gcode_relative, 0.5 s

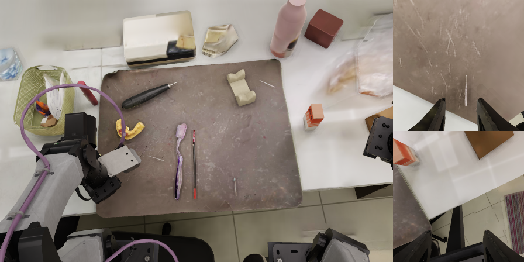R 199 -318 214, 23 -8 -97, -34 -94 0, 46. L 167 252 36, 2 1 -100, -78 -62 -2, 28. Camera -3 -5 861, 34 5 -94, 2 -100 -5

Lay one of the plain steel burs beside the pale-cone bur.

T2 G91 G1 X-0.3 Y-0.1 Z-13.5 A0.0 B0.0 C0.0 S28.8
